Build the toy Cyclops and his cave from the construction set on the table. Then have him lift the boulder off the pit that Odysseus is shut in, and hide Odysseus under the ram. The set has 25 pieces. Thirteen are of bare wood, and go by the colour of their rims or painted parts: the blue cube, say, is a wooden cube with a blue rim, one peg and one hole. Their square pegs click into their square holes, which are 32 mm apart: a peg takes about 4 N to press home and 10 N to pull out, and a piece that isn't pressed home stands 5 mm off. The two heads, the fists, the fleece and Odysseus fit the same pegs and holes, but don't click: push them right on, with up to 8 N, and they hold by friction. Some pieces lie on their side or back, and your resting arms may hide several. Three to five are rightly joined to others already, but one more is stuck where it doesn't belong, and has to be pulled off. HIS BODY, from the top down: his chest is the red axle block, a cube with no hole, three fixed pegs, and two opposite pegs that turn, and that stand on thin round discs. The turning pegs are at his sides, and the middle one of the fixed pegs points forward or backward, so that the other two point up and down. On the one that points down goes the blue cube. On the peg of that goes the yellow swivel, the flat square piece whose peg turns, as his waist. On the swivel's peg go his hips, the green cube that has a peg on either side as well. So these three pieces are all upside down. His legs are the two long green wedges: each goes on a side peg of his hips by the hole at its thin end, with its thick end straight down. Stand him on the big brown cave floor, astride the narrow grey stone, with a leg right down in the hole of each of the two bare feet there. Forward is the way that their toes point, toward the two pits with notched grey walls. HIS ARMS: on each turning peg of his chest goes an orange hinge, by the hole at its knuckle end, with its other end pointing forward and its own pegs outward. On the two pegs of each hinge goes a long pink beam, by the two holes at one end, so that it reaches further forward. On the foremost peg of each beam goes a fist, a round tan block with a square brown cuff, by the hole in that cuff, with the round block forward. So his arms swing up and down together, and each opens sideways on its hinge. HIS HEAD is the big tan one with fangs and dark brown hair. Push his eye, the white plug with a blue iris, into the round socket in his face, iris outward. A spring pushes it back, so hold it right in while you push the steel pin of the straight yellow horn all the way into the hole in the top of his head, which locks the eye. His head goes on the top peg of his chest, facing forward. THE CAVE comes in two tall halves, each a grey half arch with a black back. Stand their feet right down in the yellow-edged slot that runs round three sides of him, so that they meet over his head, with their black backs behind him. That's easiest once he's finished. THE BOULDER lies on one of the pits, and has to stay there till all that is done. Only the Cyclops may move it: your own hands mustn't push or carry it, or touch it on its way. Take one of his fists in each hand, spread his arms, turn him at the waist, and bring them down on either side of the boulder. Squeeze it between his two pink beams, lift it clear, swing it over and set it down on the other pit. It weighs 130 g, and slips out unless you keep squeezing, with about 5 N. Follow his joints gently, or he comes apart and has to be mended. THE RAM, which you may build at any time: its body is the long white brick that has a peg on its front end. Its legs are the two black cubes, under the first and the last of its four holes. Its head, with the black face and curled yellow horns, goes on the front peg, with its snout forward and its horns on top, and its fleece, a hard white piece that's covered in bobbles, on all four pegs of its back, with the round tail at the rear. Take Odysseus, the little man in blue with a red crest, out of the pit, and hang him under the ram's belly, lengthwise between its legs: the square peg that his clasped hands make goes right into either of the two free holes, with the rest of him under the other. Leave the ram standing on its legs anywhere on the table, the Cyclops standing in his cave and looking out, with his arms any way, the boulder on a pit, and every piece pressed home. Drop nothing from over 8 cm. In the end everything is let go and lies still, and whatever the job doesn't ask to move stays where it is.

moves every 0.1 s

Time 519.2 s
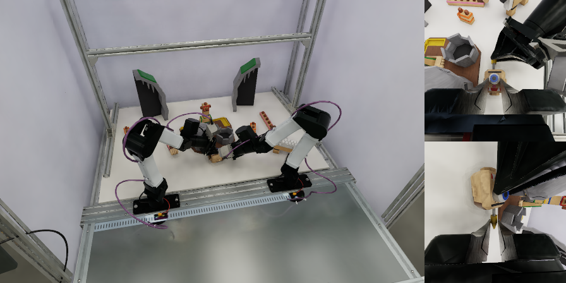C543 R519740487430560538474429565015 L507730483582545536539502408027

R501502500 L496510494497500502490
R501502500 L496510494497500503490
R501502500 L496510494497500503490
R501502500 L496510494497500503490
R501502500 L496510494497500503490
R501502500 L496510494497500502490
R501502500 L496510494497500502490
R501502499 L496510494497500503490
R501502499 L496510494497500503490
R501502500 L496510494497500503490
L496510494497500502490
L496509494497500502490
R502502500500501499490 L496510494497500503490
R503502501500501498490 L496510494497500503490
R503502501 L496510494497500503490
R503502502 L496510494497500503490
R501501502 L496510494497500502490
L496510494497500502490
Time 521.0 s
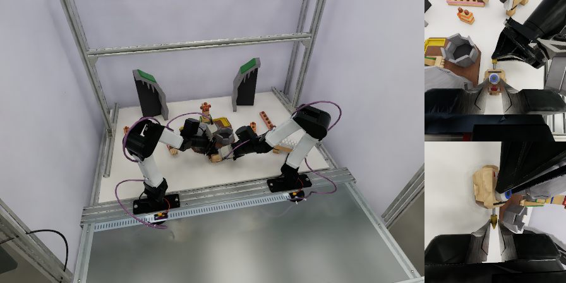C543 R519741487431561538474429565015 L507730483582545536539502408027

L496510494497500503490
L496510494497500503490
L496510494497500503490
L496510494497500503490
L496510494497500502490
L496510494497500502490
L496510494497500503490
L496510494497500503490
L496509494497500502490
R501500502501501499490 L496509494497500502490
R503500505502503499490 L496510494497500503490
R503499505502503499490 L496510494497500503490
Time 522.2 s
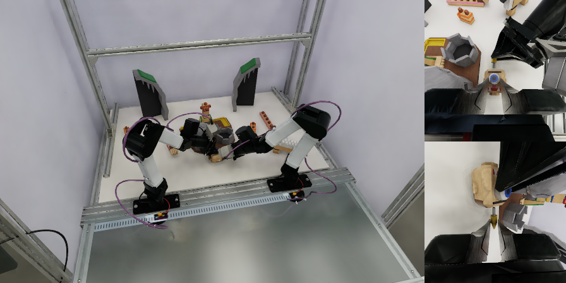C543 R520741487432561540474429565015 L507730483582545535539502408027

R503500504 L496510494497500503490
R501499502 L496510494497500502490
L496510494497500502490
L496510494497500503490
